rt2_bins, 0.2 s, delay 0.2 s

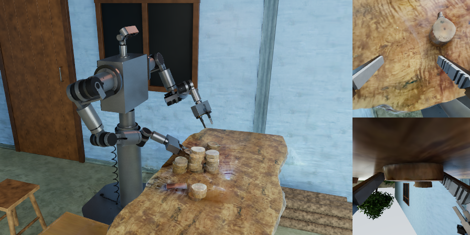R 412 -3 14, 77 39 -50, -45 89 0, 78. L 475 237 117, 48 -16 -86, -31 -95 0, 78. Camera 946 -1678 880, -32 88 -34, 94 34 0

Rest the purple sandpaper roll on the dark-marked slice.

0 126 123 141 124 132 129 0 128 128 128 128 128 128 0
